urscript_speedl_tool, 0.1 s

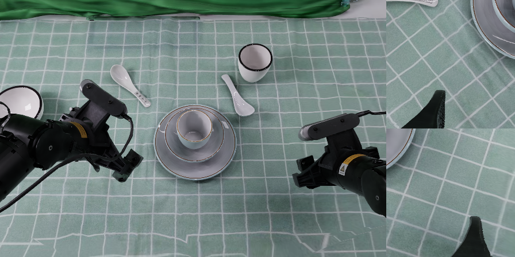R 225 642 245, -13 87 48, 95 -4 32, 51. L -140 617 266, 28 89 36, 78 1 -63, 98. Camera 761, 0 90 43, 100 0 0

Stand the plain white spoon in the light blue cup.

speedl(in_tool([0.122, -0.041, 0.088, 0.13, -0.21, 0.02]), a=5) # right
rq_move(125) # right
speedl(in_tool([-0.081, -0.068, -0.049, 0.21, 0.21, -0.35]), a=5) # left
rq_move(0) # left
